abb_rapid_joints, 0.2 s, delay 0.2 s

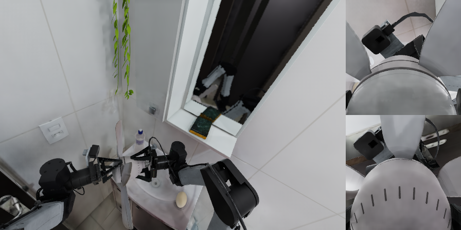R joints 4 103 40 60 -77 106, 342 -40 242, 15 99 -1, -30 4 -95, 87. L joints -8 104 47 54 77 -69, 354 20 255, 10 -99 -1, -32 -4 95, 98. Camera 48 23 763, 67 -42 -61, -39 -90 19
T_ROB_R: MoveAbsJ [4.3,102.5,40.5,60.0,-77.2,105.5], vmax, fine, tool0;
T_ROB_R: g_MoveTo 87.1;
T_ROB_L: MoveAbsJ [-7.6,103.6,46.5,54.4,76.5,-68.6], vmax, fine, tool0;
T_ROB_L: g_MoveTo 98.2;

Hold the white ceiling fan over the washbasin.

T_ROB_R: g_MoveTo 74.2;
T_ROB_L: MoveAbsJ [-8.3,103.7,45.3,55.1,75.1,-68.8], vmax, fine, tool0;
